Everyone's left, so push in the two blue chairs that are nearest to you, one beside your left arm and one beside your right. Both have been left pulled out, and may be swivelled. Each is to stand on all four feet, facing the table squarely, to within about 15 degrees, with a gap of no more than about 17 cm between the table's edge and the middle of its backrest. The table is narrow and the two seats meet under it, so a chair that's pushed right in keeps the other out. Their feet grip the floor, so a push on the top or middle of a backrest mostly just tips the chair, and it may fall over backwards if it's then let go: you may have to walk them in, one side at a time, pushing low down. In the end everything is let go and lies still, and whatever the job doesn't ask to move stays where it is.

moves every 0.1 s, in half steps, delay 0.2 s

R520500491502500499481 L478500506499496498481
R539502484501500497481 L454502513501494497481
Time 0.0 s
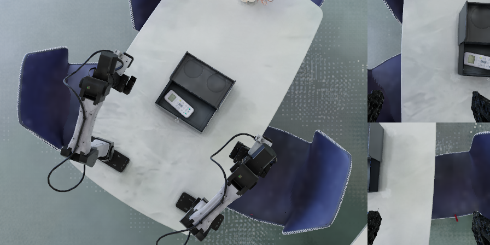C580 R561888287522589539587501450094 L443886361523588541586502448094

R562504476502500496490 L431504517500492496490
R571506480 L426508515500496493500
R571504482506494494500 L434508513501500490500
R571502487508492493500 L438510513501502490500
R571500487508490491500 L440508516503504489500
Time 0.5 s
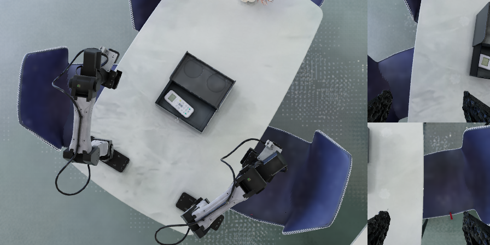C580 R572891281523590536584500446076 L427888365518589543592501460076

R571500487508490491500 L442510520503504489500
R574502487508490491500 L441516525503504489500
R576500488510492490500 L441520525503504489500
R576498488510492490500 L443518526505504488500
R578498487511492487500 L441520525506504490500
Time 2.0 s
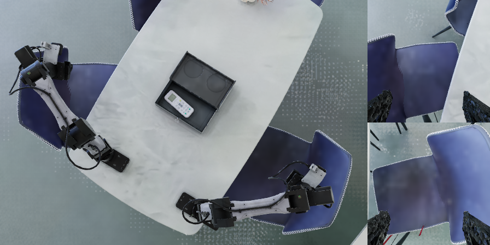C580 R613905264530587540583497444076 L379904375520587544597487481076

R581506483509496488500 L433512532512498493500
R578510483509494488500 L431516533511496491500
R578512483508494486500 L431518533511496491500
R578512483508496486500 L434518534511496491500
R580516482509496488500 L433520532511496491500
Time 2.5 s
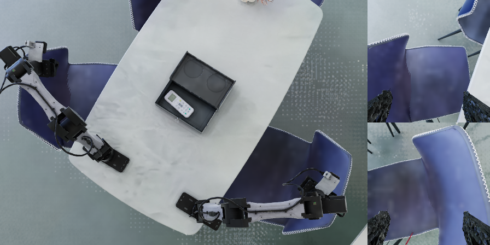C580 R627911259532585541583496444076 L363910379520587546598484488076

R581516481509496488500 L433522532511494491500
R579518480509496488500 L433522532511494491500
R576522479509496488500 L432526530511494491500
R574524480509496488500 L432530530510494490500
R575522482509496488500 L434530529510494490500
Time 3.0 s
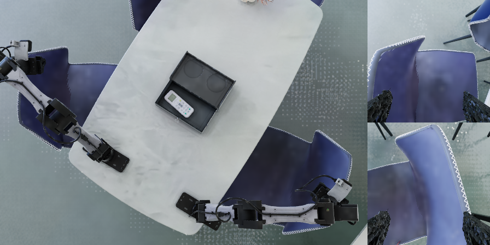C580 R641919254535583542582495443076 L348918383519586548598482495076

R567522484507496489500 L442530527508494491500
R557518488507496489500 L456526523508494491500
R548514491508496491500 L466520522508496491500
R542508492508496491500 L474512519508496491500
R536504495507496492500 L480508516508496491500
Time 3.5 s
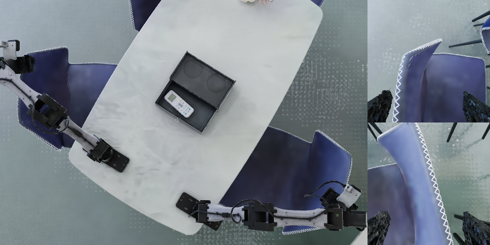C580 R651926250538582543581493442076 L336926386518585550598480500076

R528502496507496492500 L485508513508496491500
R524502498507496492500 L489508513508498491500
R524504498508496493500 L489508513508498491500
R524508498506496494500 L489508513508498491500
R523512496507498496500 L489510513507496489500
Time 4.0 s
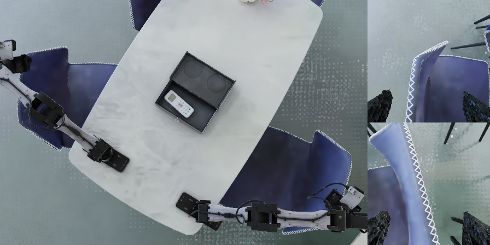C580 R655927249540580544581491442076 L332928387517584551598479501076

R521510497506498494500 L488510511506496490500
R520500498506498494500 L491506512507498492500
R517498497506496494500 L496502509507498492500
R513500499507496496500 L501498509507500492500
R512498500507496496500 L502496508507500492500
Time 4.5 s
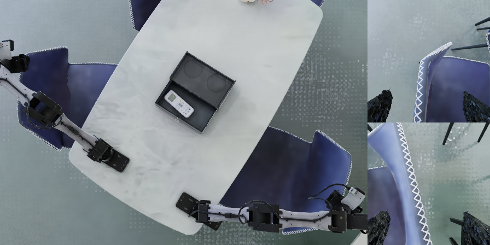C580 R657930248541580544581491442076 L330931388517584551598478503076

R512496500507496496500 L502496508507500492500
R510494501505496497500 L504500507507500492500
R512496500505496497500 L504500507507500492500
R510496501505498497500 L504500507507500492500
R507498500505498497500 L505500504506500490500
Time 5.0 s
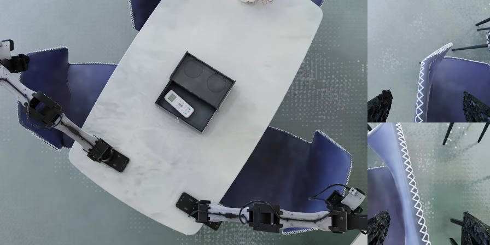C580 R657930248541580544581491442076 L330930388517584551598479503076

R505500501506498499500 L506500506506500490500
R505500501506498499500 L505500504504500491500
R505500501506498499500 L505500504505500493500
R505500501506498499500 L505500504503500494500
R505500501506498499500 L504500502503500494500
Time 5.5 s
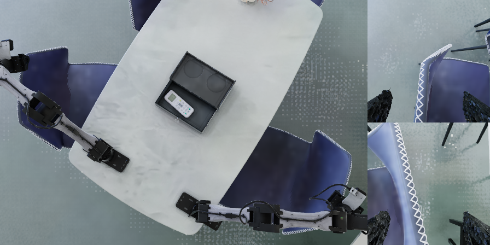C580 R658930248541580544581490442076 L330930389518583552597478502076

R505500501506498499500 L504500502503498494500
R505500501506498499500 L504500502503498494500
R505500501 L504500502503500494500
R504502500 L504500502503500494500
R504500500 L505500501503500494500
R504498500 L505500501503500494500
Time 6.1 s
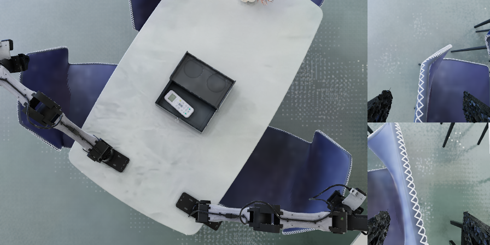C580 R658930248541579546581491442076 L329930389518583553597478503076

R503498501 L505500501503500494500
R498524508499494505492 L508526514502502503492
R492550518498490513492 L511552524504502514492
R489574520497486518489 L512572525502502524489
R483586522496486521492 L503552529505504536493
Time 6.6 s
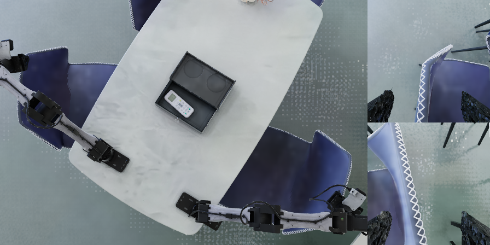C580 R658932248540579546582492443068 L330937389519583552597476503069

R480572516497488518486 L485512534512502541486
R480556516499490514490 L479502531512502537489
R483538514498492508483 L481510523508500526483
R486540512497494506487 L484518516504500519488
R487542510496494505460 L490522510501500513460
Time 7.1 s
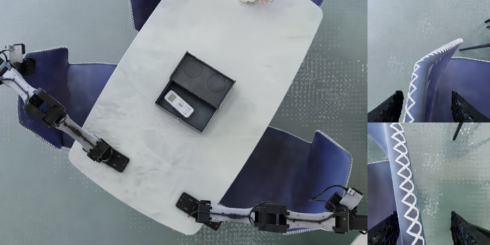C580 R657943249532582548585499447047 L332946391510584553599487501047

R492542507493496504460 L496526505497500511460
R477510509492494507474 L526504501496500509476
R457484513492496514478 L557480499494498506478
R439472531490504527479 L583472496495500503478
R423460547486512536480 L603464494496500498478
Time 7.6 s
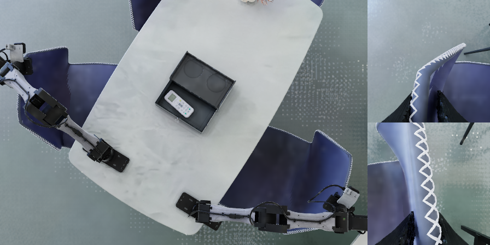C580 R655944251528580553588500453021 L333945392506582557600494498023

R427460545488514535480 L595468496493500492490
R413452553485524541490 L598470490497508483490
R399444561483534547490 L600472481503518477490
R383444545486536547490 L605470474507526473490
R374446526488536544490 L612468470511534468490
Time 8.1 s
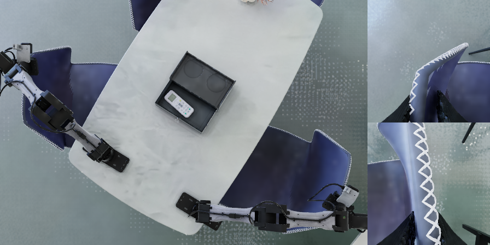C580 R653943252526582551587503450020 L338942391502581558600501496023

R372452510492534537490 L620470484509538464490
R378458501497532532490 L633470495507540461490
R382460499502530524490 L653470518506542459490
R403460517506522522490 L653470518504540459490
R426460536507514519490 L649470513504536459490
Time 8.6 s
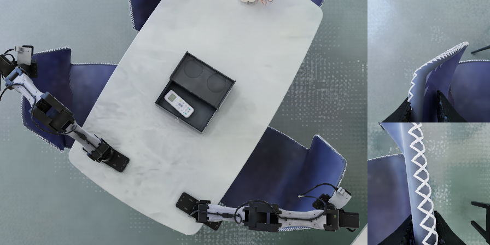C580 R640942245526588539576507435019 L339942390502580560599505490023

R428456539508516518490 L655472524503540457490
R414456531509520516490 L660474530501542458490
R415456533510518517490 L648476521498538457490
R407458524510524517490 L653478529498540457490
R407458519512526516490 L658480533498540457490
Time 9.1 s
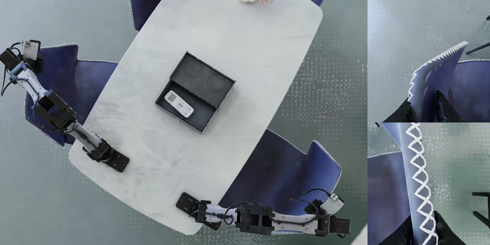C580 R632941240527589536572506430019 L347940397508579560598505480022

R416458530513520515490 L643482519498536460490
R412456528513522515490 L648480521497538458490
R427456530517508509490 L654482522495538459490
R429454529520496502490 L661482527493542460490
R443456538519494505490 L650480512493536460490
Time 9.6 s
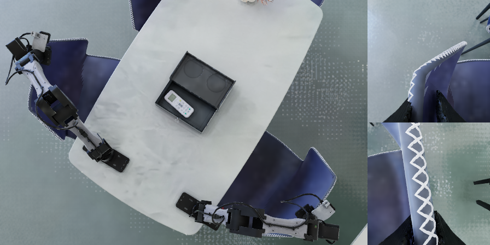C580 R624942235529590533565507424019 L355940406515579559595505470022

R450452541522482499490 L655480512493538460490
R452446549524474493490 L658480510491540461490
R455450538527462487490 L660482514490540459490
R461446548528466488490 L646482501490536459490
R470448545531458482490 L653480497490538462490
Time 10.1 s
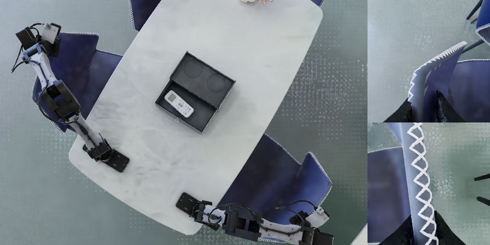C580 R619944228528590535567508426018 L366941416521579557592504460022

R496456544530464485490 L659480496489540460490
R515468533530470487490 L665480502487542461490
R512466537527476491490 L652480491487538461490
R505472529521490492490 L628482486484522468490
R499478522517502493490 L604486484481508474490
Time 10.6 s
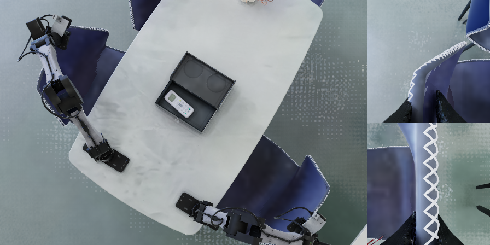C580 R618945225525587543575511435016 L377941423527579555587504451022

R495484512514510496490 L570494494478494478490
R490490503512516497490 L544504504474482483490
R503498498512516500490 L517512513475480485490
R516508488510514501490 L496518521476476486490
R516508488508512502490 L503514512477478488490
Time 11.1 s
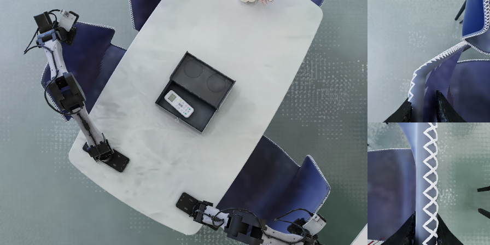C580 R619945225527585544575510435016 L380942428527581553587503451022

R517516490508512502490 L492516518480480489490
R516526491506512503490 L483518526483484491490
R514526492505512501490 L485520525484484493490
R521518500504510502540 L487528521491486496490
R527510507503510501540 L490536519496486500490
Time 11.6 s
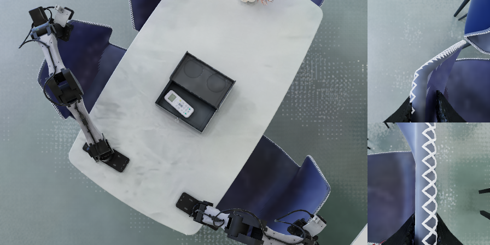C580 R619945225528584547574512434016 L376945430530584546588494453021

R542500529500506500540 L486530512498486501540
R549476553499500498512 L482522506498486501540
R555464567498498497507 L481518499497486502536
R554474577497496499500 L476502470495490499508
R548488574498498504500 L468494445493492500500
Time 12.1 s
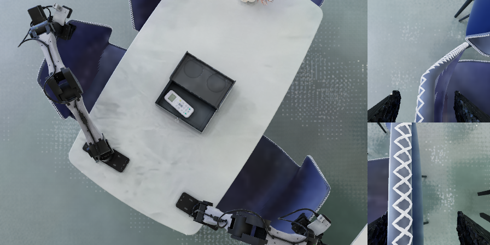C580 R627944229531583547574510433065 L374946432529583548590494457061

R546496568496500505500 L459484422489490497500
R544500567494500506500 L449482405489490497500
R543502566493500504500 L446478399491492496500
R540504565494500501500 L457472402493494500500
R530512552495502503500 L469472414496498500500
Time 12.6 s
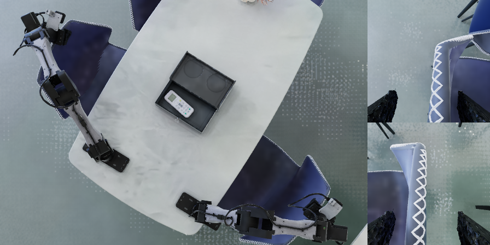C580 R637942244530582548577508437065 L366946421527583548593490464065

R523516540495504503500 L482468425497502499500
R520514527494504501500 L490466439500504500500
R519512521494504501500 L494468446
R517506518495504499500 L501466458502504499500
R512502514495502499500 L504466467504504500500
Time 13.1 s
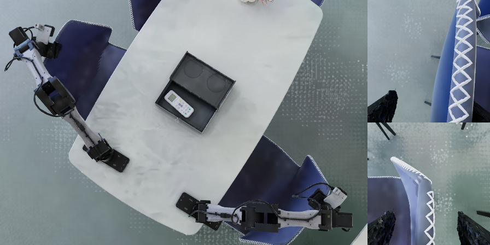C580 R641946251529583548578509438065 L358946408526585546594488469065

R508500509 L506470471504504500500
R504500507 L507472473504504500500
R504500507 L505472476504504500500
R504500507 L503476477504504500500
R504500507 L503478477504504500500
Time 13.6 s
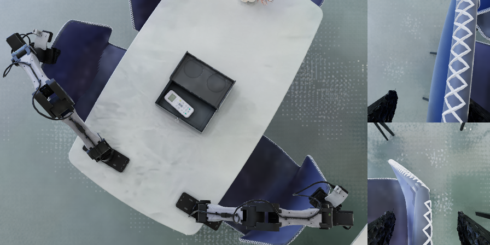C580 R642946252530583548578508438065 L358947403527585545594486470065

R502500508 L503478477
R504500507 L503478482
R502500508 L504478486
R503500505 L506478490
R500500504 L506478490
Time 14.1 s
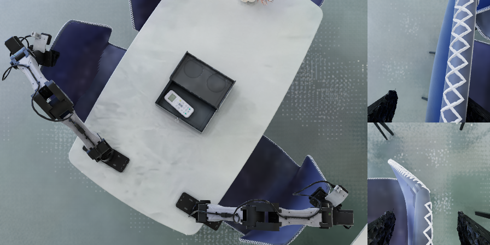C580 R643946252530583547578507438065 L357947401528585546594485470065

R500500504 L506478490
R500500504 L506478490
R500500504 L506478490
R500500504 L506478490
R500498504 L505478493
R500498504 L505478497
L504482500
L506490499
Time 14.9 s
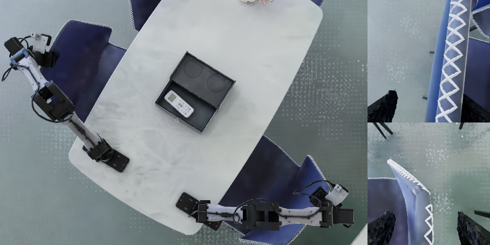C580 R643946253530584546578506437065 L357945400527584547594487469065

L506492499
L506494499
L504492500
L504492500
L504492500
L504492500
L504492500
L504492500
L504492500
L504492500
R492502502501504502477 L508492491502500499477
R485504506501506502477 L514494480502502499477
R485522506501504502480 L512508484500502500480
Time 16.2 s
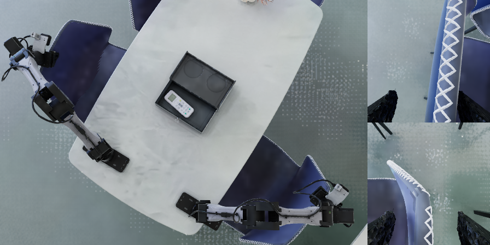C580 R643946253530584545577506437055 L357945400527584547594487468055

R488536503500502500492 L504520495503502501492
R489526504500502500460 L502518503503500501461
R487522505500502500463 L501512506503500501464
R470510515498506504479 L523482500502498499478
R447488533498506504482 L544464488499496498478
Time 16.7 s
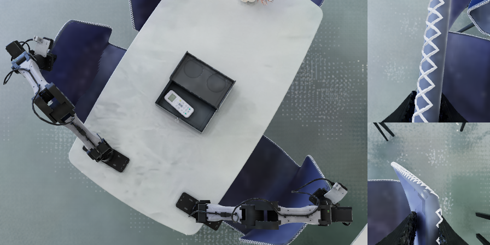C580 R642946255530583547578507438018 L359946397528584546593487466023

R428478547501502506483 L567450489495488499478
R411468558505500509483 L587438491489482497490
R413470557508498514490 L581442492485482495490
R403470556516488516490 L585442495482474492490
R397470553524476518490 L585442499483468491490
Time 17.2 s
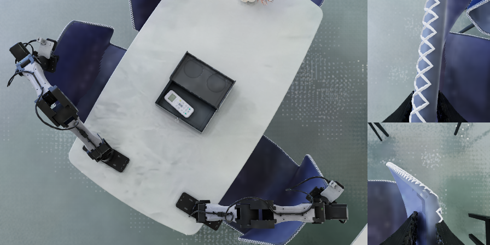C580 R639943257537582544578498438017 L364943395524585547594492467023

R390470550531466517490 L580444482488468491490
R383468549536458518490 L575446466494468490490
R385470564537454520490 L562454452498470489490
R383470582535452521490 L550460450502470487490
R385470608534450522490 L533464458509486488490
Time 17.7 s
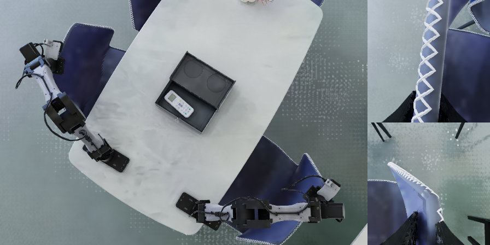C580 R637942257536580547581498441017 L371940387516589542598492480023

R389472604530454524490 L525468483511490487490
R390474594528460525490 L523466508512496489490
R392476602528458528490 L525462507519508489490
R395480609526458529490 L517462506526518489490
R396482620524456530490 L503468498531526489490
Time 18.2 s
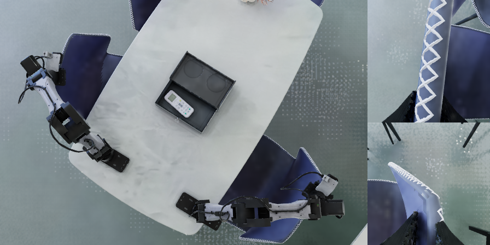C580 R635941264533578553587498450017 L371941377515590541599490487023

R399484605523460528490 L511462512530522492490
R397486606523460528490 L503466537527518491490
R398488603521460529490 L490476550525514490490
R398490607522458531490 L479488531520498491490
R395490614521456532490 L474494511516484491490
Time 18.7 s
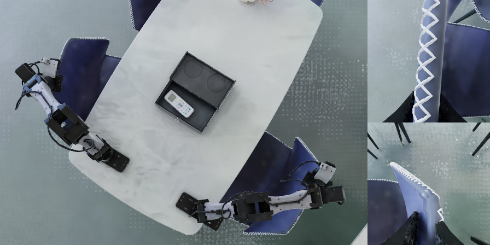C580 R634940277527578556591498459016 L367943372518588544597490480022

R388488618521456532490 L475496512514484492490
R388488595520462530490 L485492513511486491490
R388488590519462533490 L478498517509488488490
R406494568511478531490 L481506518507488489490
R425500555504494530490 L485514518507490489490
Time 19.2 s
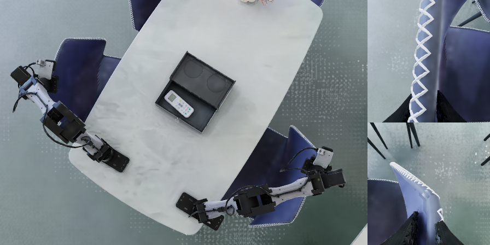C580 R632940291520578559595498470016 L362946373516586548598492481022

R445506541498508529490 L493502525505490488540
R469514530493518527490 L500494532503490489540
R487520514493518527490 L506486559503494489536
R499524503496516525490 L510480582501498495507
R503524498497516523490 L519484593500502496500
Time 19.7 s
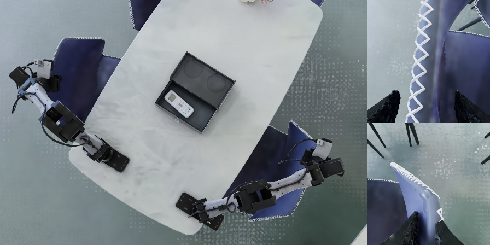C580 R633941296522581554594498466016 L360944375516584551598491483062

R509524495498514520490 L528500592497502495500
R512524493500510521490 L525514587493500495500
R517524493499508519490 L520520583491498496500
R509532492500506516490 L519524584490496499500
R507538492499506510490 L519528584491496501500
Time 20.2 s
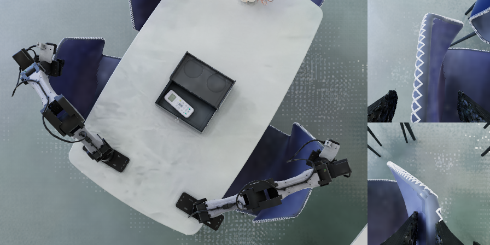C580 R639945295519583552592503462016 L366938393519582554597493476065

R505540493500506507490 L514532573490496503500
R502532483500506507540 L510544566490496503500
R498524473500506507540 L507554560491494505500
R488510447500508507540 L498550545491492505500
R479492427501508506512 L491540533493492504500
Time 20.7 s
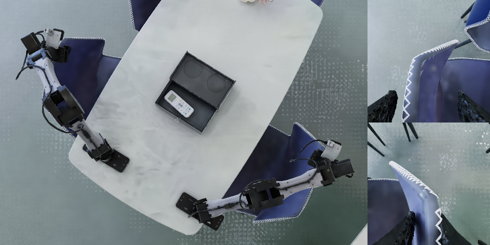C580 R640946294516584552592506461054 L372940406522582552596492473065

R473484405501510506507 L483526526497492506500
R471480383501512506500 L480520525499492505500
R464476382501510506500 L481524523497492506500
R455470399502504503500 L481524523497492506500
R452470417504500502500 L481524523497492506500
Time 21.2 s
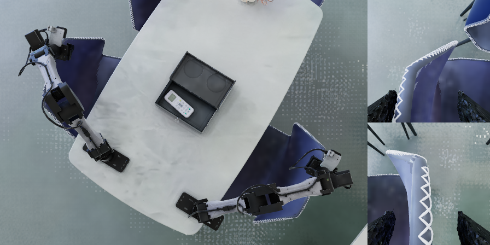C580 R637946280517584551588510454065 L373942407522583551596491473065

R452466433 L483524522499494505500
R456466444506496499500 L483524522499494505500
R461468453506496499500 L488522519499494505500
R467470466506496499500 L488518516498496504500
R468476472508496498500 L490516515499496505500
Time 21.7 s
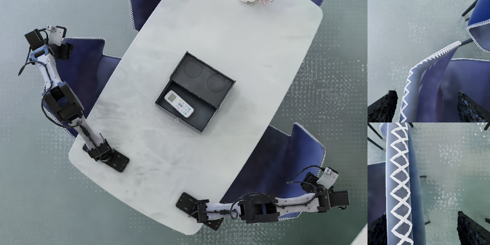C580 R632946266517586549586512450065 L372943408520584551596492474065

R468480477508496498500 L490516515
R469480479508496498500 L492518514
R476478479507496496500 L494516513
R477476481506496494500 L494516513
R477476481506496494500 L494516513
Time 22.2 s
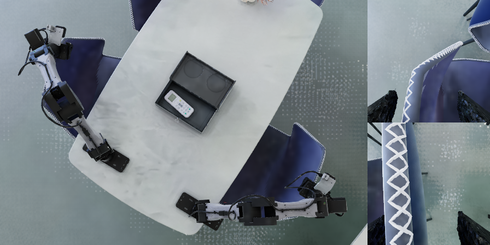C580 R630947262515586549585514450065 L371943409520584551596493475065

R478476483508498493500 L494516513
R482474485508498493500 L494516513
R485474490508496493500 L495514512
R489474493507496492500 L496510509
R490474494507496492500 L497502506
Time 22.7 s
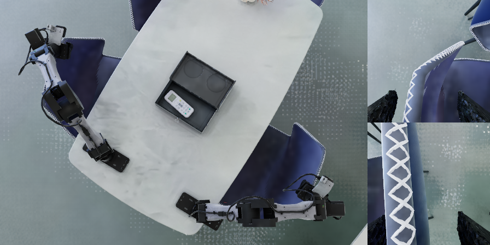C580 R628948260514586550585515450065 L371945409519584550597493475065

R490474494507496492500 L496498505
R488474495506496494500 L496498505
R487474494506496494500 L498500504
R488474495506496494500 L498500504
R490474494507496492500
R490474494507496492500
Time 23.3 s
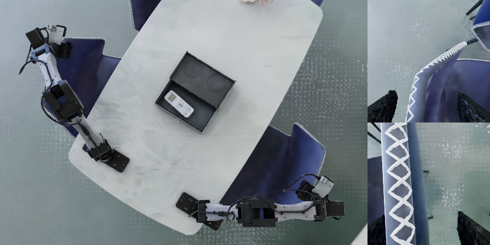C580 R628948260514586550585515450065 L371945410518585550597494476065

R490474494507496492500
R490474494506496494500
R490474494506498494500
R493476495506498494500
R492478498506498494500
R492480498504498495500
R492480498504498495500
R494480497504498495500
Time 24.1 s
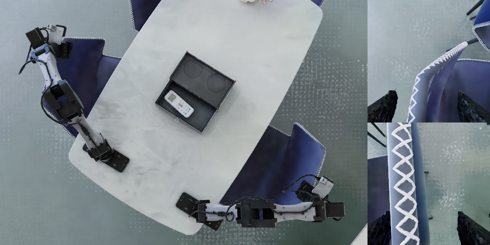C580 R627947260515585550586515451065 L371945410518585550597494476065

R494480497503498494500
R494480497503498494500
R494480497504498495500
R495480496504498495500
R495480496504498495500
R496480498503498494500
R496480498503498494500
R491462489503500494500 L495500491500498500477
R486444483504500495500 L491502484500496500477
